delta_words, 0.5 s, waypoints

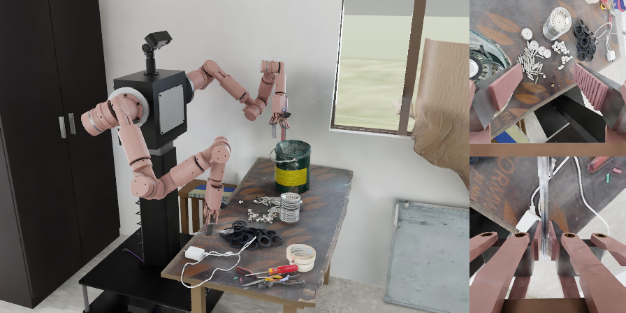R -94 796 1421, -15 99 4, 28 8 -96, 10. L 199 625 1959, -4 89 -46, -63 -38 -68, 64. Camera 929, 0 34 94, 100 0 0

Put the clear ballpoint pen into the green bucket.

R right 57 up 43 away 118 tipaway 14 cw 21 tipright 6 close 10 L left 21 down 4 near 62 tipnear 10 cw 2 tipleft 8 close 11
